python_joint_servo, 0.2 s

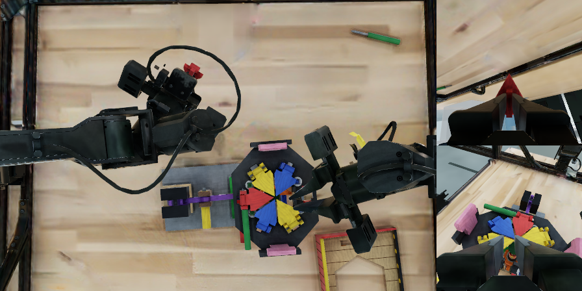R joints 0 65 47 -18 -18 163, -52 -108 221, -31 76 -57, 91 40 5, 13. L joints 7 100 67 -27 -40 -36, 161 74 144, 69 -30 -66, 51 85 15, 7. Camera 3 -4 870, 5 3 -100, 0 -100 -3
right.servo_j([-0.004, 1.137, 0.820, -0.318, -0.311, 2.849])
right.gripper.move(0.013)
left.servo_j([0.128, 1.745, 1.168, -0.474, -0.702, -0.635])
left.gripper.move(0.007)

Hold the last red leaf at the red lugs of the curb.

right.gripper.move(0.012)
left.servo_j([0.066, 1.735, 1.164, -0.440, -0.818, -0.510])
left.gripper.move(0.000)
